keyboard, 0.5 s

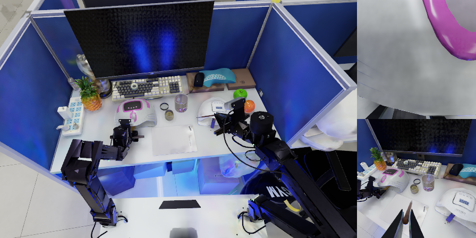R 150 570 411, -58 30 76, 81 16 56, 6. L -257 869 516, 0 59 81, 100 1 0, 35. Camera 886, 0 82 57, 100 0 0

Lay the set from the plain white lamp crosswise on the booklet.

R> x6 L> d40 r10 s29 z7
